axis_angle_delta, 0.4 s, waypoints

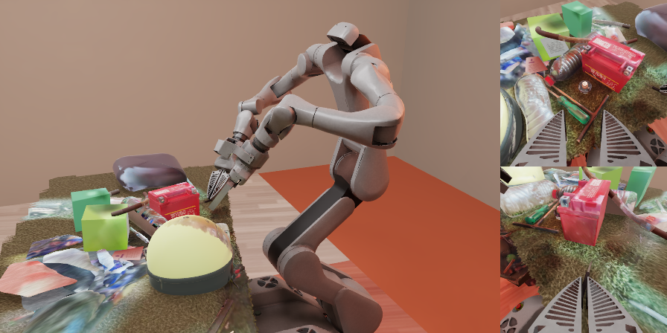R 470 -108 20, 58 40 -71, 56 -83 0, 7. L 530 161 120, 48 -32 -82, -56 -83 -1, 64. Camera 982 1680 816, -33 -88 -34, -94 35 0

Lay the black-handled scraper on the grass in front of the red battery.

right position: 0.0 0.1 0.0; gripper: 3.5
left position: 0.0 0.0 0.0; gripper: 6.5
